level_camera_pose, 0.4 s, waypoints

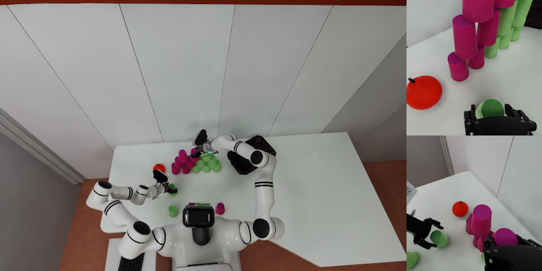R -77 1189 648, -54 80 26, 44 1 90, 46. L -228 1356 495, 30 86 41, 81 0 -59, 61. Camera 1431, -2 84 54, 100 2 0
R481797412446580526544501590046 L443839374530586541581500441061

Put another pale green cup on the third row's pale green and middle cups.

R481798412446580526544501590062 L443839374530586540580500441036
